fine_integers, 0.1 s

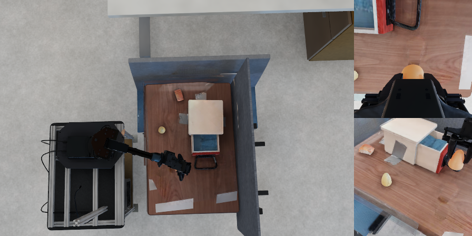R 320 -90 140, -2 -1 -100, 9 -100 1, 28. Camera 313 -104 1475, 0 16 -99, 100 0 0
32044,-8964,13998,31290,1353,-244,2789

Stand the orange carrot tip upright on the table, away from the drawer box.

30269,-14328,11183,31292,575,-24,0
